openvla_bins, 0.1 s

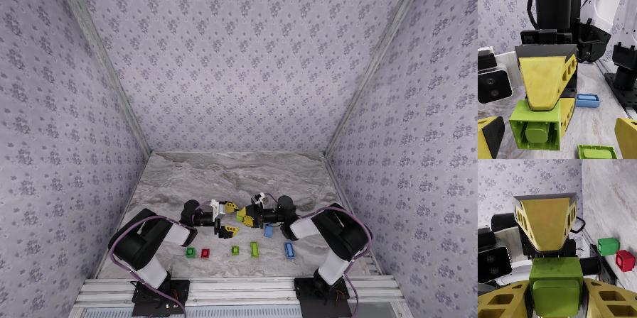R 8 239 770, -100 4 0, 3 75 66, 31. L -7 245 759, 100 2 7, 4 69 -73, 81. Camera 875, 3 -68 -73

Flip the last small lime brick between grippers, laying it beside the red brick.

128 128 128 129 128 128 55 128 128 128 128 128 128 224
